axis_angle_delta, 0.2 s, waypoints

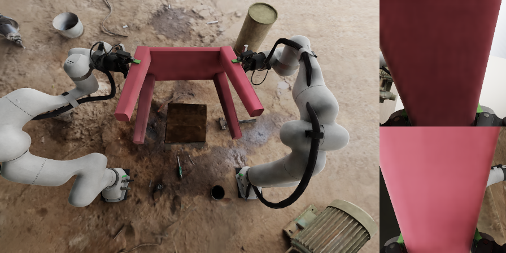R 523 -243 537, -30 95 4, -24 -4 -97, 68. L 501 211 547, -23 -97 3, 27 -3 96, 67. Camera -1 4 1175, 31 -4 -95, -1 -100 4

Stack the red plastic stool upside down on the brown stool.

right position: -3.7 -0.5 3.6; rotation: 0.06 0.99 0.15 16.1; gripper: 2.7
left position: -3.5 -0.6 3.4; rotation: -0.09 0.99 -0.10 14.9; gripper: 2.6
